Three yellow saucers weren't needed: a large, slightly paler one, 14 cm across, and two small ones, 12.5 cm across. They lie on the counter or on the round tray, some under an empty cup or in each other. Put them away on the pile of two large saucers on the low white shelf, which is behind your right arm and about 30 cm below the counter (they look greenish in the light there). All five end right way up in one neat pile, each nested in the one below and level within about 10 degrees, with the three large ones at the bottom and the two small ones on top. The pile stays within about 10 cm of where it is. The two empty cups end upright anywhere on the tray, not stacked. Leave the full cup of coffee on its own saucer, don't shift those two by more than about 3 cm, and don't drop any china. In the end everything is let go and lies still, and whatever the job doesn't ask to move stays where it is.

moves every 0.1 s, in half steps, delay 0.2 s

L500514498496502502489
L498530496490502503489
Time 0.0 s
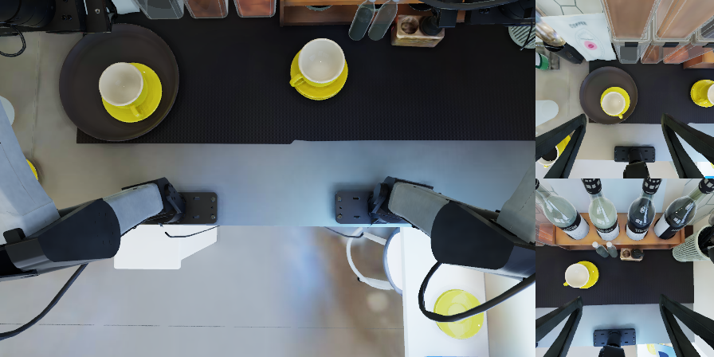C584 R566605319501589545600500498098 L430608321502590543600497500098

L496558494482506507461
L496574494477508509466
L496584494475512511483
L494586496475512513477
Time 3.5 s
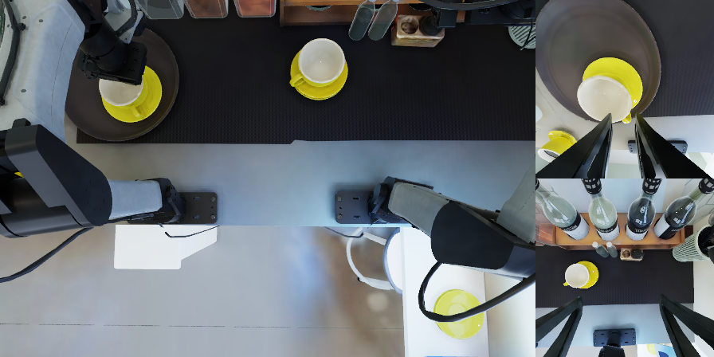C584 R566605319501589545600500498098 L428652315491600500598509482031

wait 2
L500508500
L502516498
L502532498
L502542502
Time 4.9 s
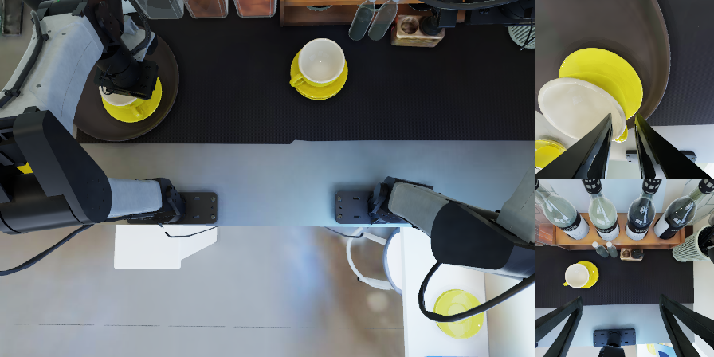C584 R566605319501589545600500498098 L429664312491600497598508481031

L501500510504498500489
L502500508504498500493
L502500508504498500493
L502500506504500500493
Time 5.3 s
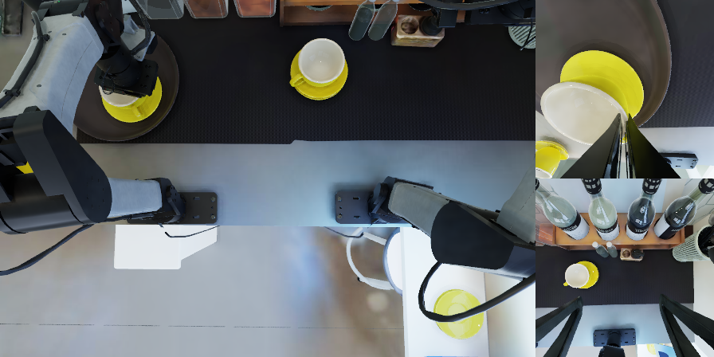C584 R566605319501589545600500498098 L429664313491600498598509481008

L502498506
L502494506
L502464506
L500434506
L500430508
L498438504
L498460494
L501470490
L498470496
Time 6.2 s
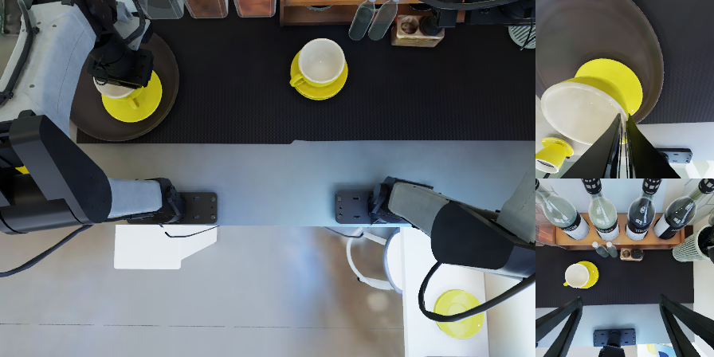C584 R566605319501589545600500498098 L429658315491600499598509481008

L498470500
L498470504
L498470504506498502493
L498474504
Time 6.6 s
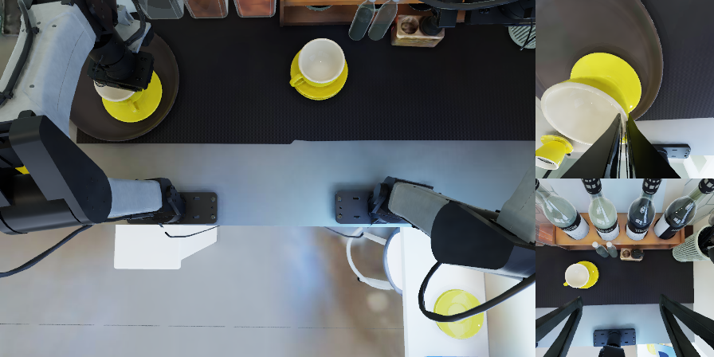C584 R566605319501589545600500498098 L429658313491600497598508481008

L498486500
L498496498
hold
hold
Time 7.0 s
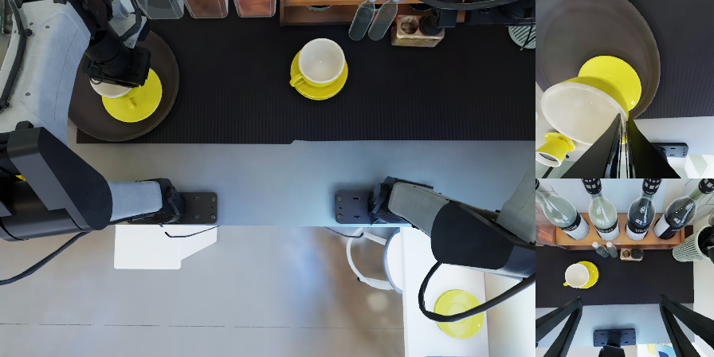C584 R566605319501589545600500498098 L429654314491600500598509482008

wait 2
R486506501498498502500 L490498507500508500493
R472510502496496506500 L481496513500516500493
R448522505493494512490 L458498528500530500493
R429530508491494516490 L440504539498538500493
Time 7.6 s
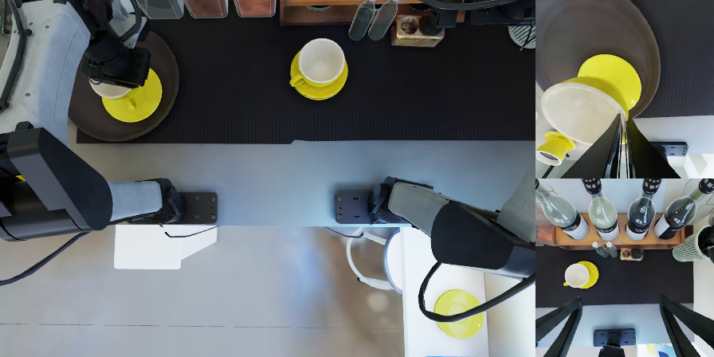C584 R566605319501589545600500498098 L429654314491600500598509481008

R417536509489494519487 L427512546496544500493
R413532511489496521492 L425516550496550500493
R413530511491498522489 L427518554500552498493
R413530511491498522492 L427518558502554498493
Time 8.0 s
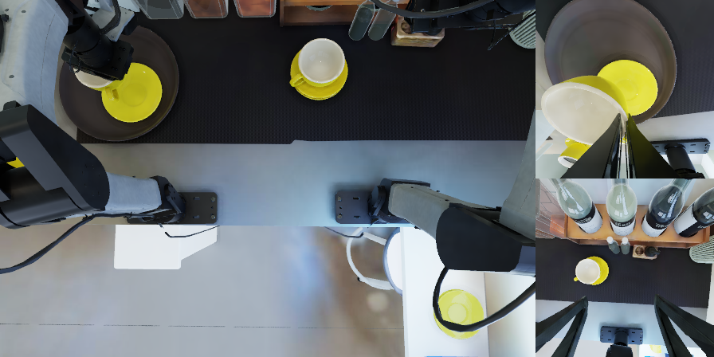C584 R555610320494591540600505504083 L420653318490600500594509468008

R411532509489498521485 L439524551504552496493
R411530509489498521489 L452532543504548496493
R411530509489498521495 L464536536502544494493
R411530507489498521493 L478542529502532494493
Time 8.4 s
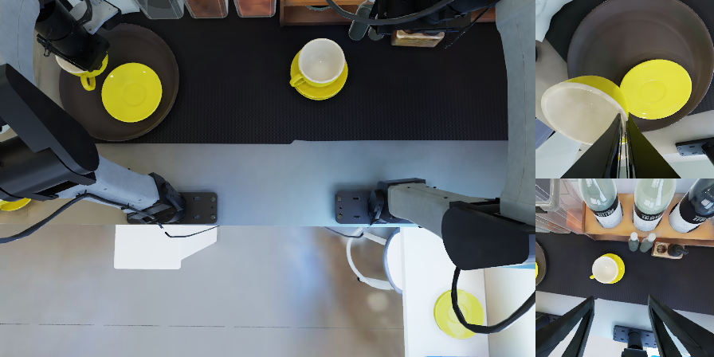C584 R542615321485593534599513508067 L408655325490599501585509449008

R409530507489498521493 L489544523504522494493
R409530507489498521489 L497542518506514494493
R407530507489498521492 L499544510504508494493
R408528505489498519489 L502544506502506494493
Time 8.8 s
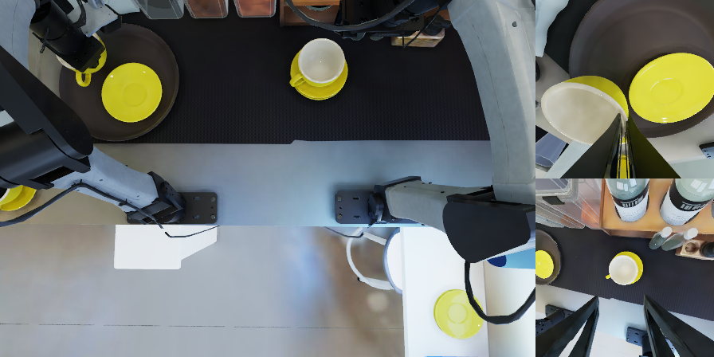C584 R528620322476593528597522511056 L405660328490599502577509437008

R408528505489498519493 L502542506502504494493
R408528503489498519489 L502536506502502494493
R410530503489498519492 L502530504502502494493
R408530503487498519491 L502526504502502494523
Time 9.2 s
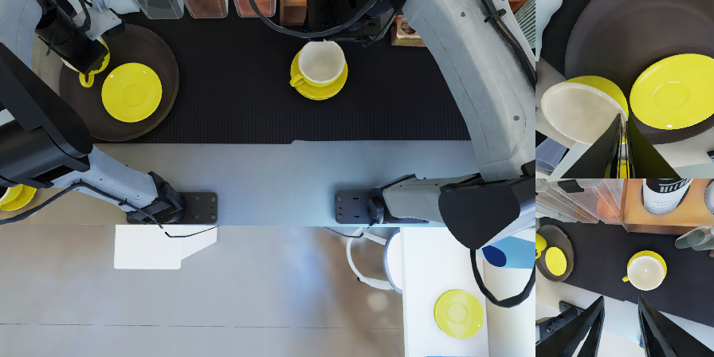C584 R515626323468592522595530513042 L404663328490599503576510436008

R408530503487498521494 L502524502500502494523
R406530503487498521500 L504520500500502492517
R406528501489498521500 L504518496498502492500
R406528499489498519500 L506494494496502492500
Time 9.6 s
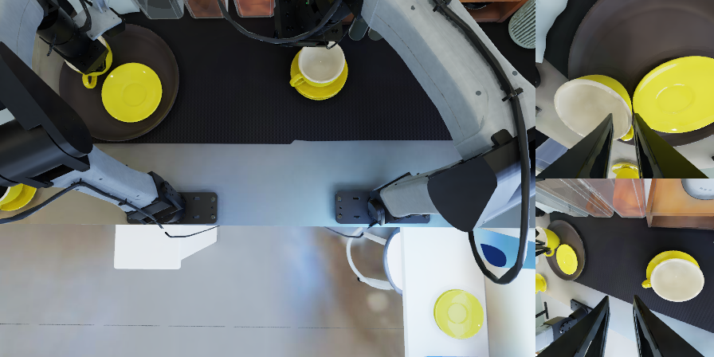C584 R501631324461591516592537514031 L404663329489599505576512436029

R406530499489498519500 L506470494496502492500
R406530499489498519500 L500444492498500492500
R406528499489498519500 L497430484496496492500
R406528499489498519500 L484430465496490492500
